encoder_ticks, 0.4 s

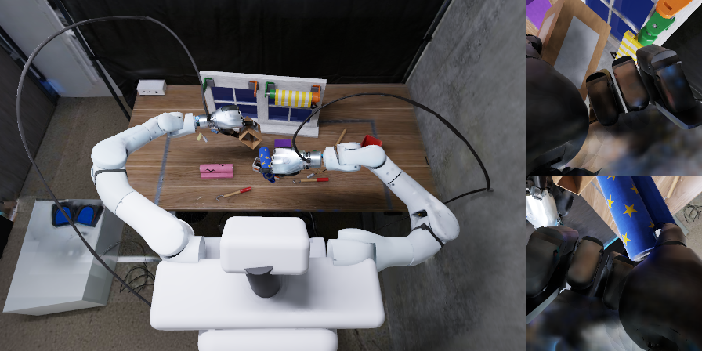R joints -32 -72 -19 -133 -34 45 9, 348 -6 321, 29 41 -86, -7 -89 -45, 40, tips -25 -137 245, -24 -190 246, -5 -142 145, 20 -138 143, 37 -147 131. L joints -49 56 132 -87 43 -24 48, 571 90 261, 34 -44 -83, 35 -76 54, 52, tips -47 136 233, -48 202 231, -20 155 132, 0 156 130, 15 166 116. Camera -180 -10 1308, 46 2 -89, 2 -100 -2
1679,1233,1832,531,1665,2565,2152,40,-25,-137,245,-24,-190,246,-5,-142,145,20,-138,143,37,-147,131,1493,2690,3546,1062,2541,1770,2596,52,-47,136,233,-48,202,231,-20,155,132,0,156,130,15,166,116

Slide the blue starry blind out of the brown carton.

1537,1257,1966,558,1559,2526,2053,15,-25,-136,245,-24,-190,246,-5,-142,145,21,-138,143,37,-147,131,1453,2792,3502,1056,2578,1651,2601,30,-47,136,233,-49,202,231,-20,155,132,0,156,130,15,166,116
